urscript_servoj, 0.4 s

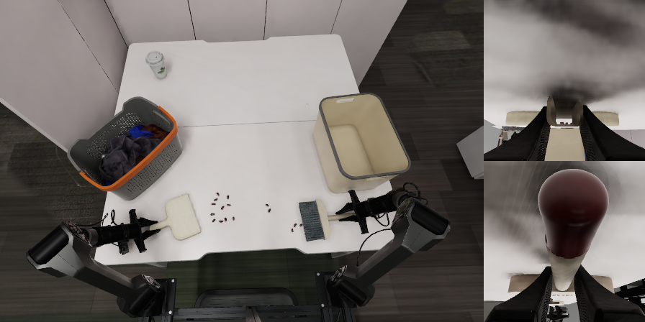R joints -41 122 -59 29 65 24, 243 -381 19, -5 65 -76, -100 -7 0, 21. L joints 48 119 -38 -56 53 -16, 233 341 17, 27 -67 -69, 92 38 0, 28. Camera 10 5 1005, 45 -1 -89, -4 -100 -1
servoj([-0.7091, 2.1320, -1.0271, 0.5075, 1.1285, 0.4126]) # right
rq_move(202) # right
servoj([0.8299, 2.0690, -0.6605, -0.9738, 0.9205, -0.2737]) # left
rq_move(183) # left

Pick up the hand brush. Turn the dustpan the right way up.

servoj([-0.7296, 2.0887, -1.0122, 0.4870, 1.1611, 0.4169]) # right
rq_move(255) # right
servoj([0.8307, 1.9809, -0.6587, -0.9236, 0.9695, -0.3578]) # left
rq_move(255) # left
